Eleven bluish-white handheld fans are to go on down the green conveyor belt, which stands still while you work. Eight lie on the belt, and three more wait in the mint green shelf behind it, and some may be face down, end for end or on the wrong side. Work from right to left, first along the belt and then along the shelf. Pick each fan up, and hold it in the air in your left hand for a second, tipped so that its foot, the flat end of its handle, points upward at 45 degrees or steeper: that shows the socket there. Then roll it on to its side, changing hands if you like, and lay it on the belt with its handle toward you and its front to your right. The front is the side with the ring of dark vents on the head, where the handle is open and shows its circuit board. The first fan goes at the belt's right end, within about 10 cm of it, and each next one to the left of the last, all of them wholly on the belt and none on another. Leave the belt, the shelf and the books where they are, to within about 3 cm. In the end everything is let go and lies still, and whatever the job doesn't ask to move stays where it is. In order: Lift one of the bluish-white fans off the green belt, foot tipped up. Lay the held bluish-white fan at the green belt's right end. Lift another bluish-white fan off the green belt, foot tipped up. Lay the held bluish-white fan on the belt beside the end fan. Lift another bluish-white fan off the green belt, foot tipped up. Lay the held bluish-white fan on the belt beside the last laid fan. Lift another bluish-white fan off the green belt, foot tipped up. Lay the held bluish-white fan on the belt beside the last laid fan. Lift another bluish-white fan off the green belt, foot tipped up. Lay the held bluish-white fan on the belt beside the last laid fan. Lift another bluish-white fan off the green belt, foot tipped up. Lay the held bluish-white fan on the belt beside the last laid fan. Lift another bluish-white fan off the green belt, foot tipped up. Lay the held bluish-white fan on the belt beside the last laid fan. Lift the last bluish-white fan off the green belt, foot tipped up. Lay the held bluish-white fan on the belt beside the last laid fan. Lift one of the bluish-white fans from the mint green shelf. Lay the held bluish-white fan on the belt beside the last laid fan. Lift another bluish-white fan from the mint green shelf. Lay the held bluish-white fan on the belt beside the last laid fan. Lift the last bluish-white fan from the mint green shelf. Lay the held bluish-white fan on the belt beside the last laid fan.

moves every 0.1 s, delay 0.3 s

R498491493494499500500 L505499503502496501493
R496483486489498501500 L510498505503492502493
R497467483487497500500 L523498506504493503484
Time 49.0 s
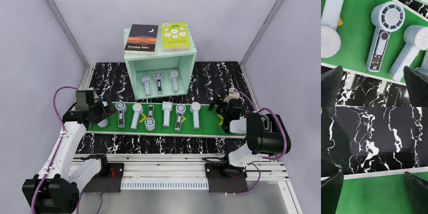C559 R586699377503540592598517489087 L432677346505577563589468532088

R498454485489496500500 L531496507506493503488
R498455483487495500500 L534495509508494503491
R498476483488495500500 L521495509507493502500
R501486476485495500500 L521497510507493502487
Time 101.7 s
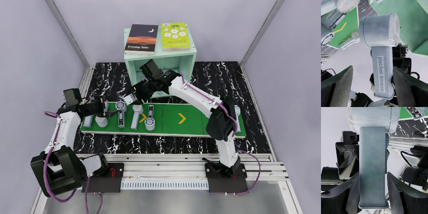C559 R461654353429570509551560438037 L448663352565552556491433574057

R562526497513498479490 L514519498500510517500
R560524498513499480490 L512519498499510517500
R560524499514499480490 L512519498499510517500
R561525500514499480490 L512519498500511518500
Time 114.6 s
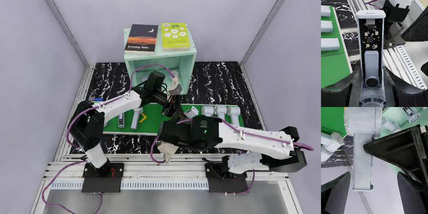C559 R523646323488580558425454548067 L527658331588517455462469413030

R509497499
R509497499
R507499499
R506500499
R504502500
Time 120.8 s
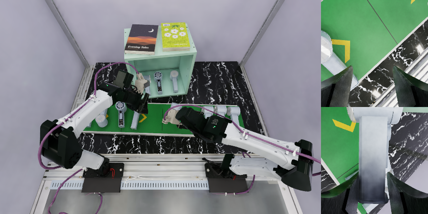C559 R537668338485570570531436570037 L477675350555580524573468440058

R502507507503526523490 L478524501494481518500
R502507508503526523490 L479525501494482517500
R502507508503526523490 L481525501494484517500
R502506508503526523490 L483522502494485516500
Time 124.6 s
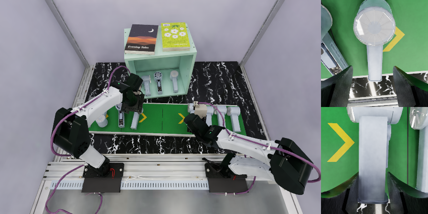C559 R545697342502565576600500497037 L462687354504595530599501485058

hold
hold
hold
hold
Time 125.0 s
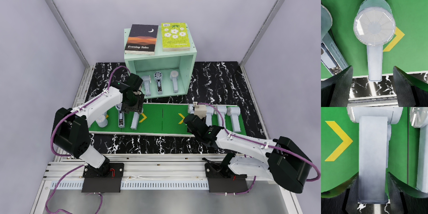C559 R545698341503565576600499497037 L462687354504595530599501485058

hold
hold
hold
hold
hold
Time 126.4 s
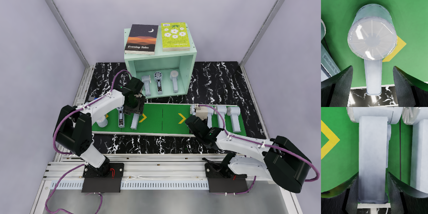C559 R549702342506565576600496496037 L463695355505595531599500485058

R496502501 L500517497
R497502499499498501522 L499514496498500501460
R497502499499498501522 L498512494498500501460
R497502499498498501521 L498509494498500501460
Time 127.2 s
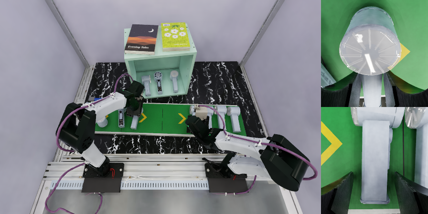C559 R548703343505563578600498496058 L463700355505595531599500485030

R509486484491499495500 L492491480492499503490
R506465483489500498500 L497471476490497501490
R500446485488501501500 L502451474488496499490
R492446487486503508500 L516446474487493494490
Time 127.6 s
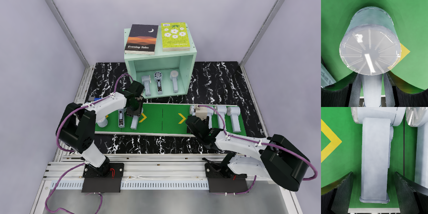C559 R549703342504565576600497497058 L463700355505595531599500485030

R490458484482504511500 L530448478488491488490
R494478481481504509500 L530462477488491488490
R491484478478505510507 L531471471484490487490
R486483479477505512507 L533474472481490486490
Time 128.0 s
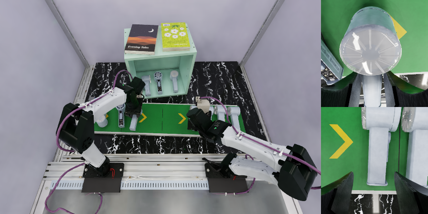C559 R546688341501570572600501498058 L464692350504598520599498488030

R482478481475507515508 L537474473479489485490
R480474482475507516500 L539473473477489484490
R480473480474507517500 L539472473476488484490
R480473478473507516500 L538470472476488483490
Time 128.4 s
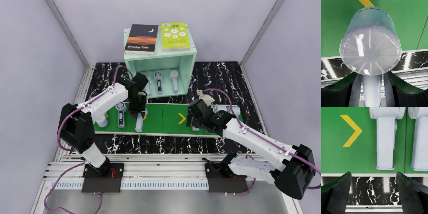C559 R543681338497581558599510493065 L473684344514599508599486497030

R480472477472507516500 L537469473475488483490
R479470477472507516500 L536468473475489482490
R479468477472507517500 L535467476476489482490
R479465476472507517500 L535467477477489482490
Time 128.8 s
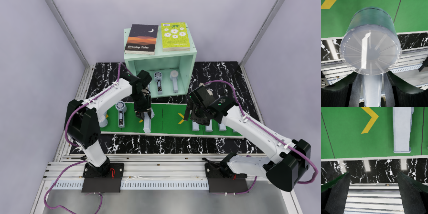C559 R538673336487590541596522483067 L484680340527596492596474511030

R479463476472508517500 L533467480479490482490
R479461476472507516500 L533467482480491482490
R479461476471507516500 L530468484481492483490
R479460476471507516500 L529469485482492484490
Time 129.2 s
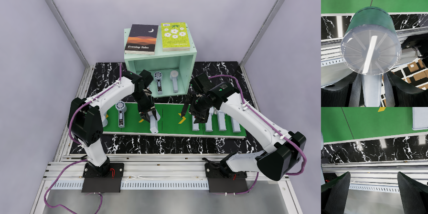C559 R532665334475594522590531470067 L492675334540589478590466526030

R479459477471508517500 L527470486483493484490
R480458478472508516500 L525471487484494485490
R485467481478506512500 L519475490487495487490
R486470484481505511500 L517477490487496488490
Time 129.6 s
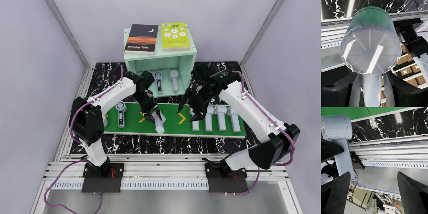C559 R526655332462592504583536458067 L498671331551580469584461539030

R487474486484505510500 L516479489487496488490
R489477489487504508500 L513481490488497490490
R489484493492503506500 L513482488488497490490
R489491495496503504500 L513481488488497490490
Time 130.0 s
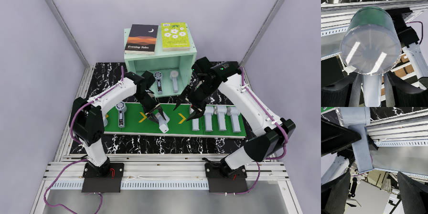C559 R521647330452587492576537447067 L503667329558573465579459546030

R489495494497502503500 L514480488487496489490
R489496493498502502500 L513479488487496489490
R491497491 L511479490490497489490
R493498487497500501500 L510478491491498490490
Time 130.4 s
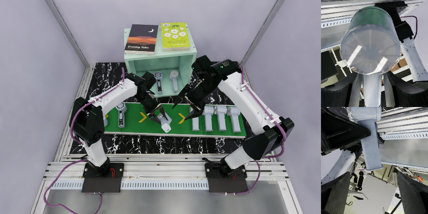C559 R519645330448585490573538443067 L505665328562568462576459551030

R495498486497499501500 L509477491492498490490
R496498484497498501500 L508477490492499490490
R497496485497498501500 L506479488492499491490
R498494487 L504480486493500492490
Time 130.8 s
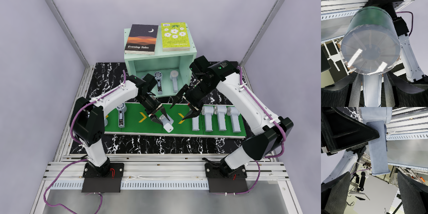C559 R517646330448585490573538443067 L507665327565564460573461556030

R499493489 L503481488494500492490
R499493489 L503479489495500492490
R499493489 L503478491496500491490
R499493489 L503477492496500491490
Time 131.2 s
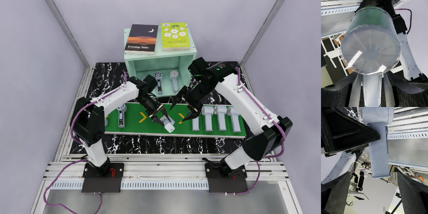C559 R517646329448585488573537443067 L508665326566562458572462558030

R499493489 L502477492497500492490
R499493490 L502477492497500492490
R500495492 L502479492497500493490
R500497495 L501482493498500494490
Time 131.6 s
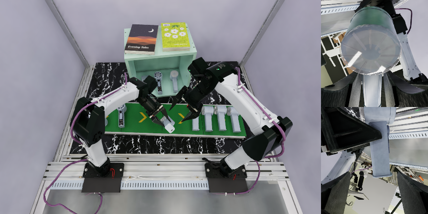C559 R516646329448585488574537444067 L509665325567561457572463559030

L501489496498500496490
L501496498
hold
L500503500
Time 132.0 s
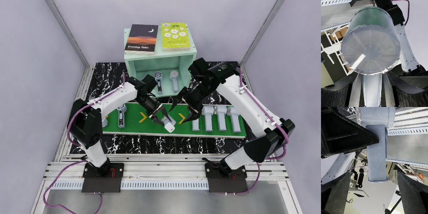C559 R516645326447584487573537443067 L509660324570556457569459559030

L500504500
L500504501
L500503501
L500503501
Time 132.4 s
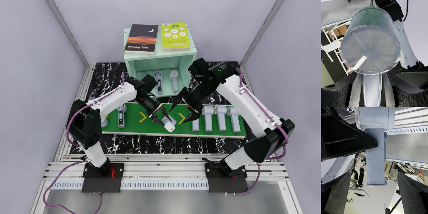C559 R516644326447584486573537443067 L509659323571555456568459560030

L500503501
L500502501
L500503501
L500502501
R494503500502503500500 L500502501
R487505499504505500500 L500502501
R481508492505504501500 L500502501
R478507488506504501500 L500502501
R480506489506503502500 L500502501
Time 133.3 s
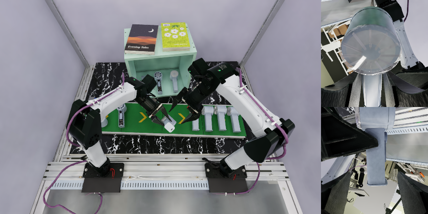C559 R516645325447584486573536442067 L509659323571555456569459560030

R482506492505503502500 L500502501
R486506497504503501500 L500502501
R489506499504503501500
R491504501504503501500
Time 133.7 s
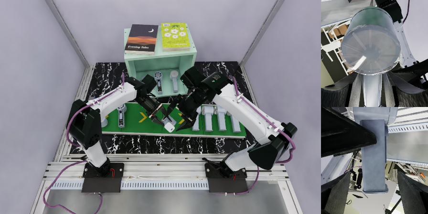C559 R510648318447584486574537443067 L509659323571555456569459560030

R494503501504502501500
R497501502504501500460
R499500502504500500460
R501500503503501500460
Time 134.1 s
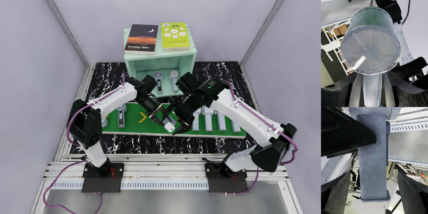C559 R506650315447584486573537443067 L509659323571555456569459560030

R501500504503501500463
R501500504503501500463
R501500504503501500463
R501500504503501500490 L500500501500500500529
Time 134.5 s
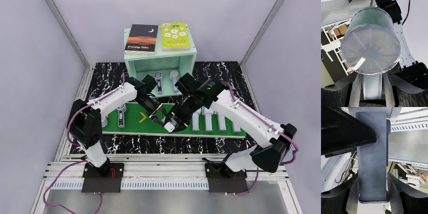C559 R506650315447584486574537443037 L509660323571555456569459560030

R501500504503501500490 L500500501500500500529
R501500504503501500490 L500500500500500500528
R500498503503500501490
R499497502503500502490
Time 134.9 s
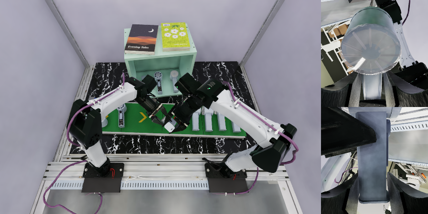C559 R506651315448584486574536443037 L509660323571555456569459560043

R498496502502500502490
R498497502
R498498502 L488497501500502502500
R498499501 L476494502500505503500
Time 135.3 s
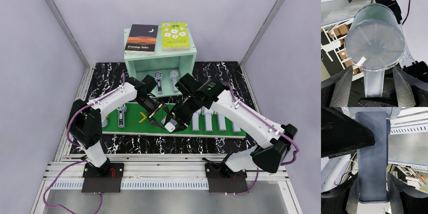C559 R507651315448585488574537443037 L509660323571555456569459560058

R498499501 L465492511503505504500
L458492519506504506500
L457494518507503507500
R502505507506499497490 L462503516513503509500
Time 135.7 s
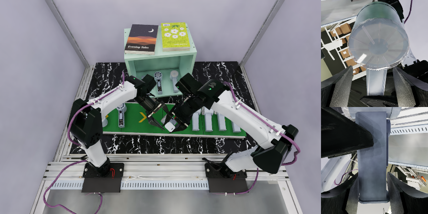C559 R506651315447584489573538444037 L507658324570555455570460559058

R506510513511497494490 L467511514518502511500
R509518521518496489490 L467519512522502514500
R512524525522494486490 L464520511525502515500
R513529528524493484490 L460520511529502516500
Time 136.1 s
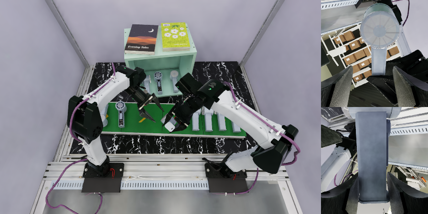C559 R507651316448585490574538444037 L497657332568561460571458556058

R513533530525493482490 L457521511530502517500
R514536530525493480490 L458523512530501518500
R515537530524494479490 L458525514529501518500
R515535531524494479490 L459525516530501519500
